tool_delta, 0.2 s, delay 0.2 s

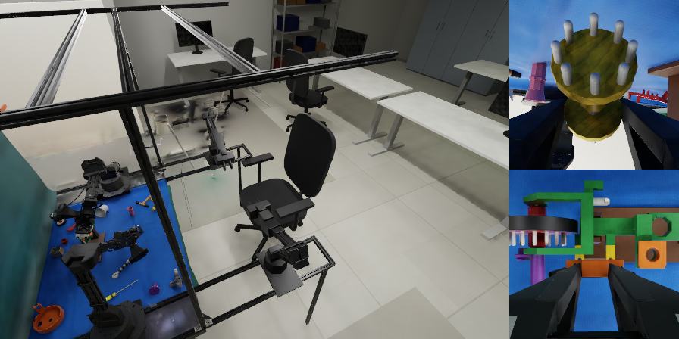R -797 964 706, -46 88 -14, -32 -2 95, 17. L -671 1098 793, -49 64 59, -73 7 -68, 37. Camera 1182, 0 63 77, 100 0 0

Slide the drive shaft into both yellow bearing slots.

R500500500500500500483 L475527506478486529463
